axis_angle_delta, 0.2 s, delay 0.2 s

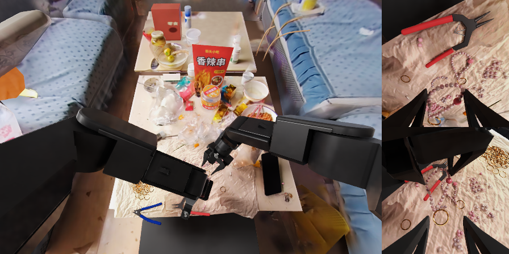R 410 -35 110, -49 52 -70, 69 72 5, 45. L 339 12 96, 8 -5 -100, 37 93 -1, 49. Base. Camera 216 27 771, 50 1 -87, 0 -100 -1

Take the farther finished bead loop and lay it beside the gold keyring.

right position: -0.6 0.5 -0.8; rotation: -0.53 0.81 -0.24 0.2; gripper: 4.6
left position: 0.0 0.0 0.0; gripper: 3.8
base: 0.0 0.0 0.0
